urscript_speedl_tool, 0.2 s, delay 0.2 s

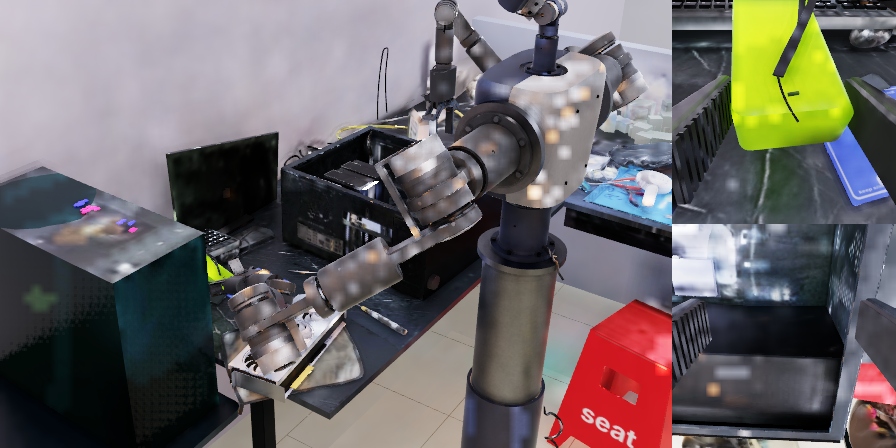R 288 929 2197, 2 100 -6, 61 4 79, 73. L -276 1133 1788, -49 43 76, 82 -6 57, 57. Camera 1222, 0 48 88, 100 0 0

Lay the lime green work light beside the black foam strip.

speedl(in_tool([0.000, 0.000, 0.000, 0.00, 0.00, 0.00]), a=5) # right
rq_move(1) # right
speedl(in_tool([-0.022, -0.011, 0.001, 0.02, 0.02, 0.01]), a=5) # left
rq_move(133) # left
